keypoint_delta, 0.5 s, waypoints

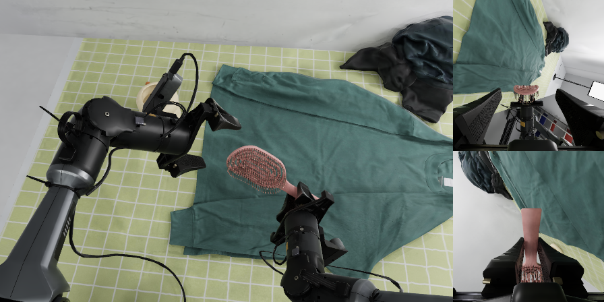R 137 683 300, 8 43 90, -59 75 -30, 24. L -21 569 348, 74 63 24, 57 -77 27, 100. Camera 842, 0 86 50, 100 0 0

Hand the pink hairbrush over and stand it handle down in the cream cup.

R501495501490504498507484508 L501499500501497498504498498
